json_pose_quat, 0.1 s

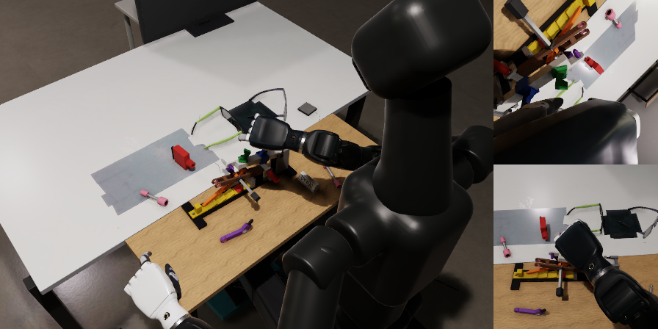R 441 42 188, 61 23 -76, 42 72 56, 32, tips -31 83 170, -32 136 177, -33 99 117, -52 101 114, -69 103 109. L 277 397 164, 78 -39 -48, 62 45 64, 39, tips -8 83 174, -7 140 185, 6 98 122, 25 101 123, 44 103 122. Camera -267 552 1054, 55 -39 -74, -58 -81 0
{"right": {"position": [0.441, 0.042, 0.188], "rotation": [0.268, 0.302, 0.887, 0.222], "gripper": 0.032, "thumb": [-0.031, 0.083, 0.170], "index": [-0.032, 0.136, 0.177], "middle": [-0.033, 0.099, 0.117], "ring": [-0.052, 0.101, 0.114], "little": [-0.069, 0.103, 0.109]}, "left": {"position": [0.277, 0.397, 0.164], "rotation": [0.500, 0.517, 0.689, 0.089], "gripper": 0.039, "thumb": [-0.008, 0.083, 0.174], "index": [-0.007, 0.140, 0.185], "middle": [0.006, 0.098, 0.122], "ring": [0.025, 0.101, 0.123], "little": [0.044, 0.103, 0.122]}}

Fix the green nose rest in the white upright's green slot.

{"right": {"position": [0.432, 0.036, 0.166], "rotation": [0.241, 0.328, 0.887, 0.217], "gripper": 0.038}, "left": {"gripper": 0.042}}
